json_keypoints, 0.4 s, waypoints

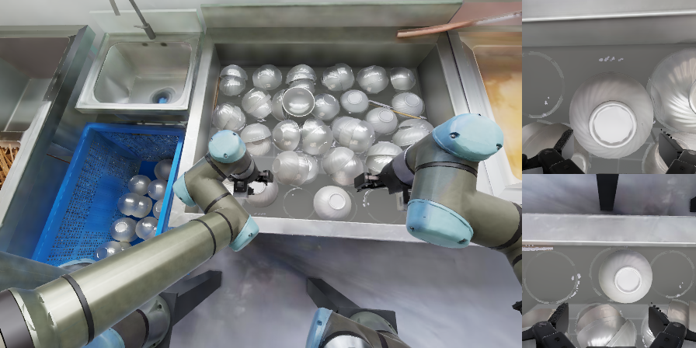R 415 -330 126, -1 0 -100, 0 100 0, 84. L 454 31 3, 2 -12 -99, 1 99 -12, 87. Camera 250 -44 726, 31 7 -95, 6 -100 -5
{"right": {"points": [415.6, -330.6, 246.3, 414.6, -382.3, 126.2, 415.0, -278.6, 126.4]}, "left": {"points": [452.2, 45.8, 121.8, 454.7, 84.3, -3.8, 453.8, -22.2, 9.4]}}

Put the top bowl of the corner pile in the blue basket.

{"right": {"points": [415.7, -330.5, 246.2, 414.6, -382.2, 126.2, 415.0, -278.5, 126.3]}, "left": {"points": [452.2, 41.6, 93.3, 454.5, 76.2, -31.9, 453.6, -22.6, -19.6]}}
